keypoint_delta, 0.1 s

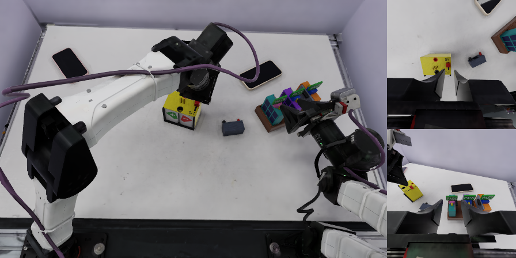R 281 543 342, -40 -1 92, 92 3 40, 52. L 33 566 378, 18 86 48, 94 -1 -33, 27. Camera 698, 3 90 44, 100 -3 0

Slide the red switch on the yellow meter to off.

R500500500504501502496500498 L503526506494500502502499498
